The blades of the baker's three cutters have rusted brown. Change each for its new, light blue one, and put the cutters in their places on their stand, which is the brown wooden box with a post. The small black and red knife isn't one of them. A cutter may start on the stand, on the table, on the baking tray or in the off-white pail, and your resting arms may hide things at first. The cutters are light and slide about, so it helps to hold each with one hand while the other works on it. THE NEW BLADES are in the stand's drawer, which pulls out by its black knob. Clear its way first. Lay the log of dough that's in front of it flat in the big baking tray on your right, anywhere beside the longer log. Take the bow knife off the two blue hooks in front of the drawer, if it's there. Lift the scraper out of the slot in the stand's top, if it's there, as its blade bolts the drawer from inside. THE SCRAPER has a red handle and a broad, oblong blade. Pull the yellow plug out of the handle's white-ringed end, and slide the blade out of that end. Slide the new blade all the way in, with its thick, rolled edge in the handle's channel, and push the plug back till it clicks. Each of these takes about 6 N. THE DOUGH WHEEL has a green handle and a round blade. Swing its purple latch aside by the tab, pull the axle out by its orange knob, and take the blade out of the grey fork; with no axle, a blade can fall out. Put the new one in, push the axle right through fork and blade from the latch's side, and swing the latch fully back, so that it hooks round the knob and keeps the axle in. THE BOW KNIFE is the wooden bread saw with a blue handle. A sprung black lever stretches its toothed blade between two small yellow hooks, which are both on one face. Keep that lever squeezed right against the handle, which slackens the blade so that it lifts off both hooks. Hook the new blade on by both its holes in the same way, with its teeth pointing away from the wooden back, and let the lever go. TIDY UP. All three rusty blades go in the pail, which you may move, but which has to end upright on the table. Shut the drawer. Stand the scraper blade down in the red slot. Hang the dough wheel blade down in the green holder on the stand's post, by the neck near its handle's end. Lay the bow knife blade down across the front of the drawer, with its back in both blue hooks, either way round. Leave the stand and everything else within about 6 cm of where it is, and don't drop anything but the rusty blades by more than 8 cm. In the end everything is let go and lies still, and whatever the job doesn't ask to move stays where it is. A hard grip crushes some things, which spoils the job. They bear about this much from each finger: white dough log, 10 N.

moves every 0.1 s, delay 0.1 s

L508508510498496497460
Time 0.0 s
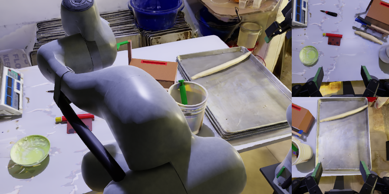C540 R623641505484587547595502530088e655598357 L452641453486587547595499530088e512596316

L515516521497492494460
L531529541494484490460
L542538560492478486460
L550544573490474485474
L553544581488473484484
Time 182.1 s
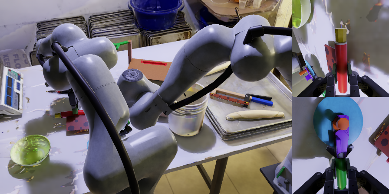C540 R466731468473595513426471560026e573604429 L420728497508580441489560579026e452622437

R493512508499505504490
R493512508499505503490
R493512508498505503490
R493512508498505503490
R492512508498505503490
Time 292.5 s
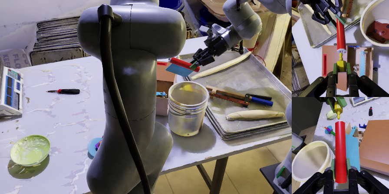C540 R548685525419546464475528593027e628582456 L516669523542585531488540409022e494573391

L496507501499498503490
L497506501499498502490
L499504501
L499502501
hold
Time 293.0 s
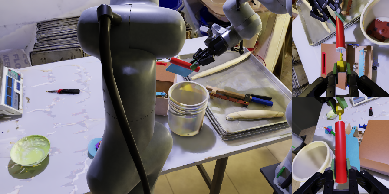C540 R548685525419546464475528593027e628582456 L515671523540586531489539408022e494573391

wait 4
L502499501
L503500501
L505501501
L506501501
L507502501
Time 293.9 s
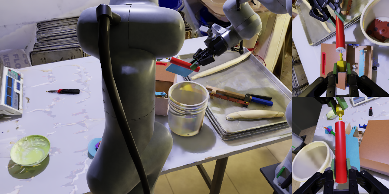C540 R548685525419546464475528593027e628582456 L515671523540586531489538408022e493573392

L506503501
L505503501
L504503501
L504503501
L505503500
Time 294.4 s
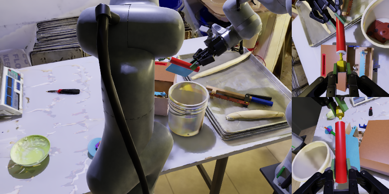C540 R548685525419546464475528593027e628582456 L517671523540586531489538408022e493573392

L508504500
L510505501
L513506501
L515507501
L515507501
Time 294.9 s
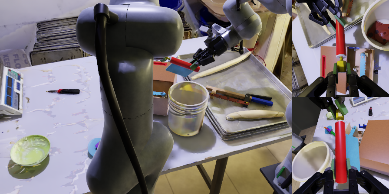C540 R548685525419547464475527593027e628582456 L520673523539586531489538408022e492573393

L517507501
L518507500
L518507500
R499499498 L518508500
R498499497 L521509499
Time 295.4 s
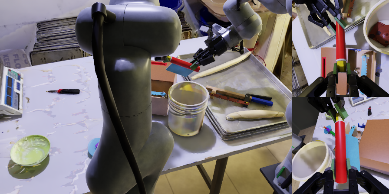C540 R548686526419547465476527593027e628582457 L522674524538587532489539409022e492573395

R497499496 L520509498
R496498496 L519508498
R495497495 L518507497498501498490
R495497495 L518506497498501498490
R495496495 L518506497498501498490
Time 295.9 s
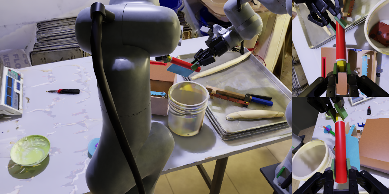C540 R549686526419547465476528593027e628582457 L523675525537587533489539409022e491574395

R495496495 L518506497499501497490
R495496496 L518506497499502497490
R495496496 L518506497499502497490
R495496496 L510502496499502497490
R495496496 L503498496499502497490
R495496496 L503498496499502497490
R495496496 L503498496499502497490
R496496496 L504498496499502497490
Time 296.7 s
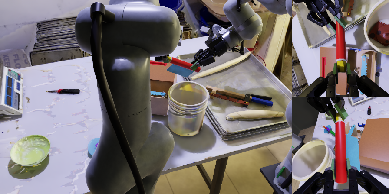C540 R548686526419547465476528593027e628582457 L522675524537587532489538408022e491574395

R497496497 L505497497500502497490
R497496497 L506497497500502497490
R498496497 L506497498500502497490
R498496497 L506497497500502497490
R498496497 L507497497500502497490
R498496497 L507497497500502497490
R498497497 L507496497500502497490
R498497497 L507496497500502497490
R498497497 L507496497500502497490
R498497497 L507496498500502497490
R498497498 L507496498500502497490
R498497498 L507496498500502497520
R498497498 L507496498500502497520
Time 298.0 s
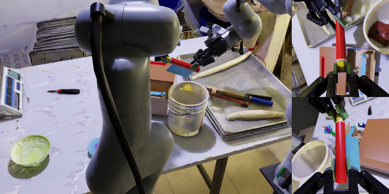C540 R548686526419547465476528593027e627582457 L522675524537587532489538408022e491574395

R498497497 L507496498500502497520
L507496498500502497511
R505500505 L508498496500502497500
R505500505 L508498497
R505500505 L508498496
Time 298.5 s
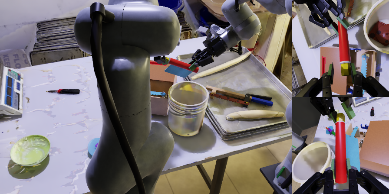C540 R546685524419546463473528592027e627582457 L522675525538587532489539408042e491574395

R504500504 L507499496
R503501504 L506499496
R503501504 L502499498
R503502503 L492498502
R503502502 L486499503
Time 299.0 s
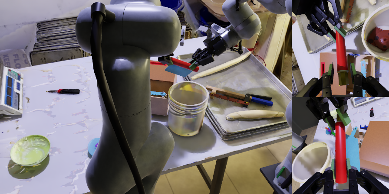C540 R547685525419546463473527592027e627582457 L527675523542586530488538408042e492574395

R503502501 L486499503
R503502501 L489499502
R502501500 L493499501
R502501499 L496500500
R501501498
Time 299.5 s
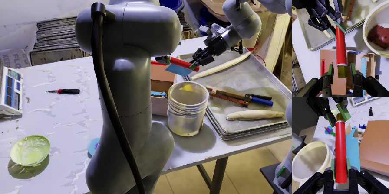C540 R547685525419546464475527593027e627582457 L524674524541586531489538408042e492574395

R501501498 L499501500
R500501498 L499502500
R500501498 L499503499
L499503499
L499503499
L499503499
L499502499
hold
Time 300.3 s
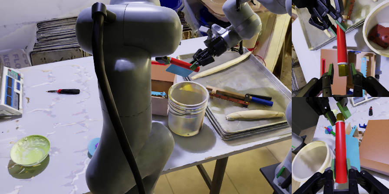C540 R547685525419546464475528593027e627582457 L524674524540586531489539408042e492573394

hold
hold
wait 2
L496489497
L491479493
L486467488
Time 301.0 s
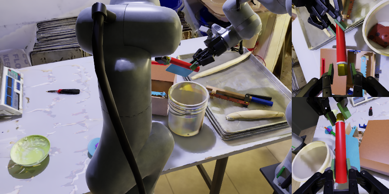C540 R547685525419546464475528593027e627582456 L522674523539587532489539408042e493573393

L485457484
R507499503497503492490 L484456482499499498500
R514498506494506485490 L484459481498498497500
R527497510490512471490 L476479475491493495500
R539496511487516460490 L469497470485488493500
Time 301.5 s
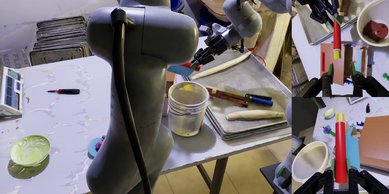C540 R550686527422553467485536592027e628580454 L514663517536589529490535407042e500572385

R546496515487521454490 L457519463478480492500
R549496517488525453490 L448534459473475492500
R551502520491529453490 L444545456470473494500
R553508522494531454490 L444549457469472495500
R554514524497533455490 L448554460470472496500
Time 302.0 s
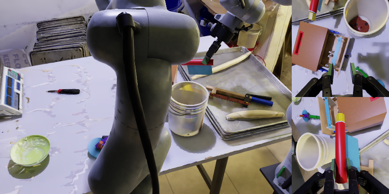C540 R568684533455586477540543581027e628576445 L492674501534593511520504402042e498572385

R554518525500534456490 L451558463470473496500
R555521526504536457490 L455563465471473497500
R555522526507536458490 L458567466472474498500
R555526527511537460490 L463571467474475499500
R555530528514537461490 L467574468475476500500
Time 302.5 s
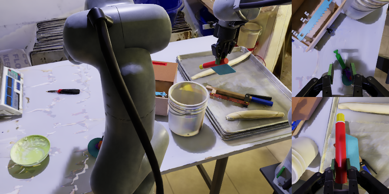C540 R585689539495599490584510553027e627576443 L473694486531595491550475417042e485573392

R554536530518536462490 L474571472478478501500
R554540532521535463490 L480567477481481501500
R552544533525534464490 L489554485486486501500
R551545534527532465490 L494542491490490501500
R549545533529529467490 L500525499494494501500
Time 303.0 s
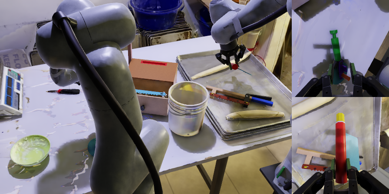C540 R607702545543590506590457496027e621580449 L462719472533591474569458442042e468580401

R546544534530526468490 L502512504496496500500
R538538532527520473490 L503505507
R531531532523514476490 L502503507
R521522529515508482490 L502503506
R515514526509503486490 L503504504
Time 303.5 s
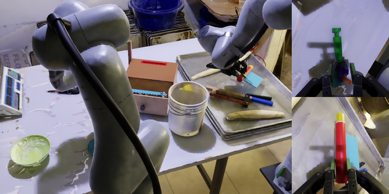C540 R618718549567573514571444457027e611588459 L462721472533591474571458444042e465582404

R511509524506500489490 L503504503
R510506522504498490490 L503504502
R509505520503498491490 L501503501
R508506520503498491490
R508507520503497492490
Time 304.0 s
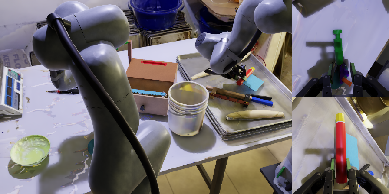C540 R619722550569571514568443454027e608592462 L462722473534590473572456445042e464583405

R508508520503497492490
R507508520503497492490 L500498499
R507509520503497492490 L500498499
R506507520503496492490 L500498499
R506505520503496493490 L500498499
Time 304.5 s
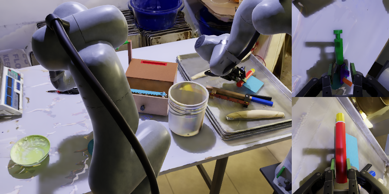C540 R619724550570571513567442454027e607593464 L462723473535590472571456446042e464583406

R506503520503496493490 L500498499
R506501520503496493490 L500498499
R507501520503497493490 L500498499
R507501520503497493490 L500498499
R506502517502497493514 L500498499
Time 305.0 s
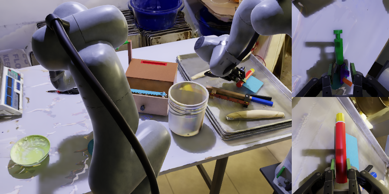C540 R620725552570569515567442454027e606594464 L462723473535590472571456446042e464583406

R504502511501498495508 L500498499
R502501505501499496508 L500498499
R502499501 L500498499
R501498498
R501498497
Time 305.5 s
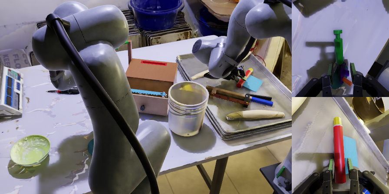C540 R621726556574565518565439454035e603597466 L462722474534590472571456446042e464583406

R501499497
R501499497 L501501498
R501499497 L501501498
R501499497 L501501498
R501499497
R501499497
R501499497
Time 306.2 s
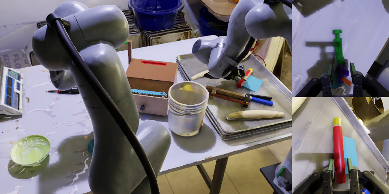C540 R621725556574565518565439454035e603597466 L462722473534590472571456446042e464583405

R501499497
R501499497
R501499497
R501499497
R500499497
R500499498
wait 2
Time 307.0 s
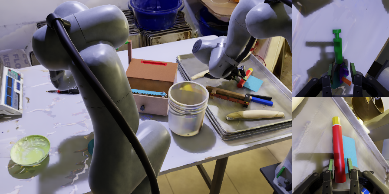C540 R621725555574565518565439454035e604597466 L462722473534590472571456446042e464583405

hold
hold
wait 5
R491493499 L504510499500500501500
R483485497 L508520497
R479480496 L511527494499500502500
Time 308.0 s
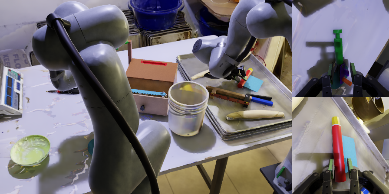C540 R620725555573565518565440454035e604596465 L462723473534590473572457445042e464583405

R479477494 L512531493
R485482494 L511531495
R491489494 L509530497
R496496494498502499500 L506524499
R498499494497502499500 L503519500
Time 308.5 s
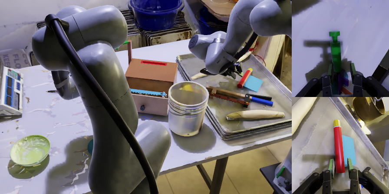C540 R615719555572566520566441454035e605593463 L467731470533591473572458445042e463584407

R499500496497501499500 L501515501
L500513501
R499499502 L501513500
R499499503 L502514500
R500499504 L502514500
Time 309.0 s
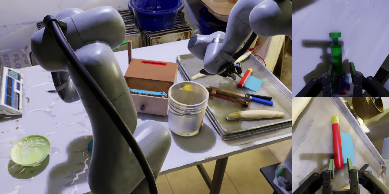C540 R615719552573566517565439455035e604593462 L467733469533591473572458445042e462585408

R500500504 L502513500
R500500504 L501512500
R500501502 L501511500
R500502502 L501511500
R500502501 L501510501
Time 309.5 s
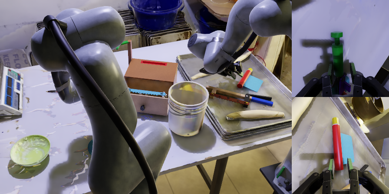C540 R614718553573566517565439455035e604593462 L467735469532591473572458445042e462586409

R500503501 L501507503
R500503501 L499502504
R500500500 L500500500
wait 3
L500500501
L499499501
L499499502
L499499503
L499498503
L498498504
L498498504
L498498504
L498498504
L498498504
L499498503500501500460
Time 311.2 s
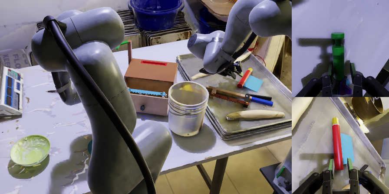C540 R614718553573566517565439455035e604593462 L468736469532590472572457446042e461587410

L499498502500501500460
L500498500500501500460
L500499499500500500475
L500498498499500499475
L500498498499500499475
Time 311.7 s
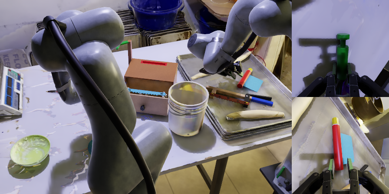C540 R614718553573566517565439455035e604593462 L468736470532591472572458445025e461587410

L500498499
hold
hold
hold
hold
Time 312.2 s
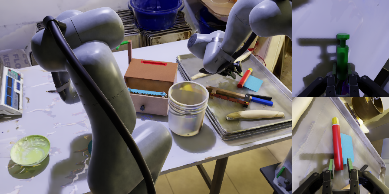C540 R614718553573566517565439455035e604593462 L468736469532590471572457446025e461587410

hold
hold
hold
R504494495495495504535 L501492500
R508488490489489508535 L501483500
R517479479481478515534 L501477500
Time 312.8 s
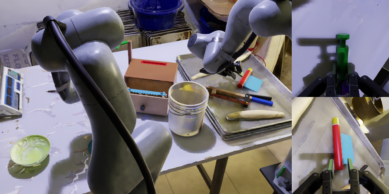C540 R615718553573566517567437460049e607591460 L467735469532590471572456446025e461587410

R525471467474470523521 L501472500
R533469455473463528508 L502475499
R535470447475460529500 L502480498
R525476452484469523500 L503486497
R519485451487469521500 L504490496
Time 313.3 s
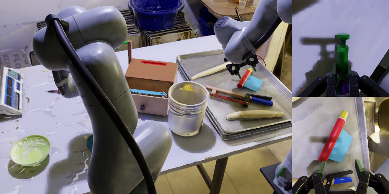C540 R625711548548586514587450507070e621581452 L467730470532590470572457446025e463585409

R513494454489467521500 L503493495
R507498464492473517500 L502496495
R512500467495473517500 L501498496
R512500468496472517500 L501499498
R509498473498477514500
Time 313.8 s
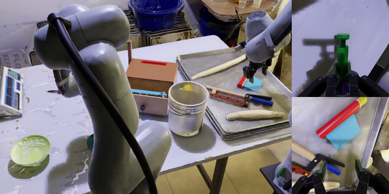C540 R632711535520597511585477548070e634574439 L468728469533590471572456446025e465583407

R511498472500476514500
R510499471501474516500 L500502502
R509501469502471517500 L499502502
R511502468503470517500 L499502502
R509503469505470517500 L499502502
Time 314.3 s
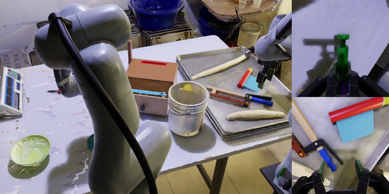C540 R638714529500600510570493571070e638573435 L468728469533590471572456446025e465583406

R506504470506470518500 L500502502
R502503474507474516500 L500502501
R500503477507477513500
R497500482505485509500
R494497487503492505500
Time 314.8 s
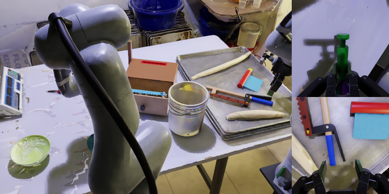C540 R643718521477597510542501591070e641572434 L468728469533590472572457446025e465583406

R492495491502496503500
R491495492502498502500
R492495493502499502500
R494495493502499502500
R495495493502499502500
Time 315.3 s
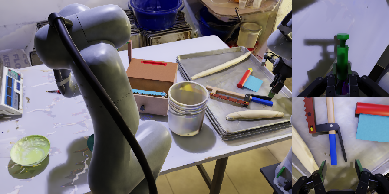C540 R642718520476597509540501592070e642572434 L468728469533590472572457446025e465583406

R496495495502500502500
R498495497
R500497499
R503499501
R504501502
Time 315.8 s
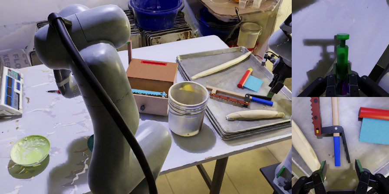C540 R640716518473596511539500592070e644572430 L468729469533590472572457446025e465583407

R505503502
R504503501
R503503501
R503503501
R502503501
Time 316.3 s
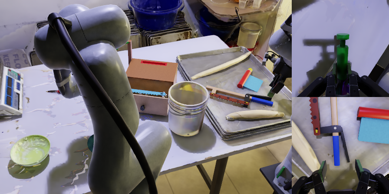C540 R641716519474596512540500592070e644572430 L468729469533590472572457446025e465583406

R502503501
R501503501
R501503501 L499487504505500497490
R501503501 L499476507509500494490
R501503501 L495458516516499488490
R501503501 L491444522521498486490
R501502501 L486438532523498485490
L485437537523498485490
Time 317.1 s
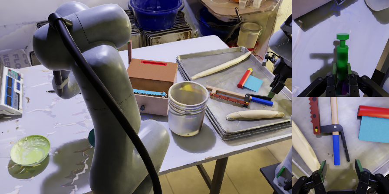C540 R641717518474596511540500592070e644572430 L466717478548588491566458438025e466581402

R499499502 L486444547522499484490
R499498503 L487451554522499483490
R499498503 L488460562522499482490
R500499502 L487466567522499481490
L487474573522499480490
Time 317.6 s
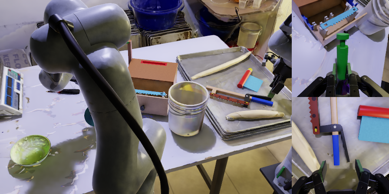C540 R641716519475596511539500592070e643572431 L459699498562577518561467428025e463581399

L487478576522499479490
L488483579523498478490
L489485580524498478490
L491489580525498477490
L492491579526498477490
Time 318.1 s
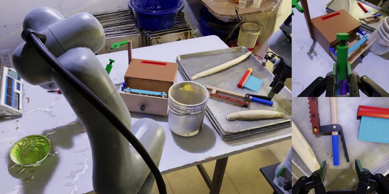C540 R641716519475596511539500592070e643572431 L455693522574556537558475422025e449592406

L497496576527497476490
L501501573529496476490
L507507562528496477490
L512510553527496478490
L513508538522496481490
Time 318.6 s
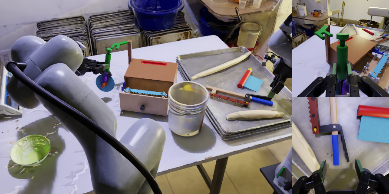C540 R641717519475596511540500592070e643572431 L456697548582519554556490418025e433617416

L511504528517497484490
L505496517511498489490
L501488511507499493490
L499484507504499496490
L499482505503500497490
